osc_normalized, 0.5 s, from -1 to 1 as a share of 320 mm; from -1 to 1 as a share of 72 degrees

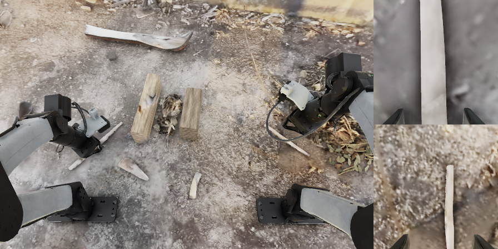R 231 -303 142, 24 20 -95, 72 -69 4, 44. L 202 315 14, 19 -15 -97, -64 -77 0, 39. Camera -80 -6 711, 46 1 -89, 1 -100 -1

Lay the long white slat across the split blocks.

[-0.039, -0.130, -0.022, 0.016, -0.002, -0.037, 0.11, 0.002, 0.000, 0.002, -0.003, 0.001, -0.001, 0.65]
